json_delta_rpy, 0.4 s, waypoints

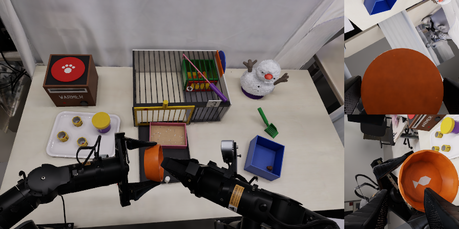R 134 -52 397, 48 80 -36, -5 -38 -92, 40. L 155 -8 348, 25 -94 -25, 86 9 50, 87. Camera 3 3 867, 48 -11 -87, -3 -99 10

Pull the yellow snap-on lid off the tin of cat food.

{"right": {"position": {"x": 24.7, "y": 35.2, "z": -5.7}, "rotation": {"roll": -1.9, "pitch": -1.3, "yaw": -0.3}}, "left": {"position": {"x": 0.2, "y": 0.0, "z": -1.3}, "rotation": {"roll": 0.0, "pitch": 0.2, "yaw": 0.0}, "grip": 0.81}}
